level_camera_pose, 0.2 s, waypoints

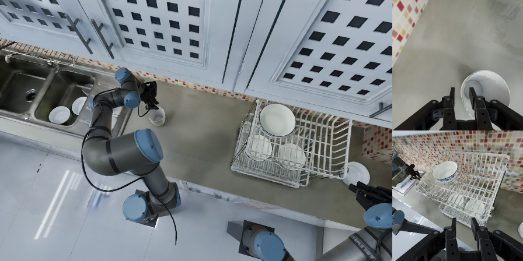R 531 736 72, -32 73 61, 95 22 24, 32. L -234 1149 579, 38 92 -7, 5 -9 -99, 32. Camera 1261, 0 94 34, 100 0 0
R633684268468573561595522524032 L441787395538592493505491401032

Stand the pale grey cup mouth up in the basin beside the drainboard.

R633684268468573561595521524032 L442791394538592493505491401029
